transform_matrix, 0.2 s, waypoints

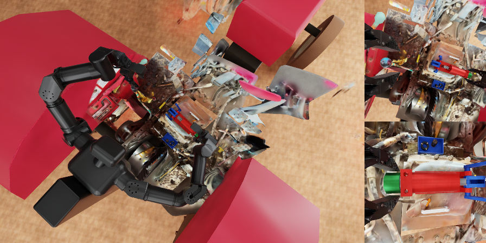R 489 -302 174, 1 25 -97, 100 -6 0, 60. L 467 173 488, 4 -25 -97, -96 -28 3, 52. Camera 324 -289 1586, 12 10 -99, 66 -76 0
right matrix: 0.053 0.998 0.015 0.489 0.966 -0.055 0.254 -0.302 0.254 0.001 -0.967 0.174; gripper: 0.060
left matrix: 0.275 -0.961 0.039 0.467 -0.928 -0.276 -0.250 0.173 0.251 0.033 -0.967 0.488; gripper: 0.052

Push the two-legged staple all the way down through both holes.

right matrix: 0.054 0.998 0.014 0.489 0.966 -0.056 0.254 -0.302 0.254 0.000 -0.967 0.174; gripper: 0.066
left gripper: 0.053
